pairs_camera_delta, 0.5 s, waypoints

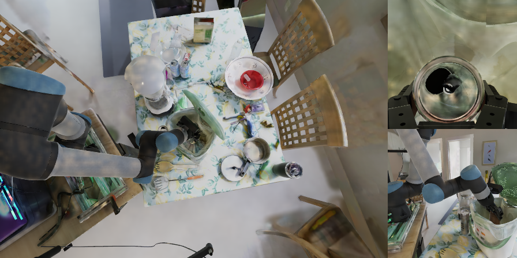R -2 -5 872, 38 -21 90, 73 66 -15, 53. Camera 1013, 1 -24 -97

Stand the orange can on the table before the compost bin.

position x=-48 y=-10 z=-199 rotation rx=+0.0 ry=+0.3 rz=-0.1 grip=-40
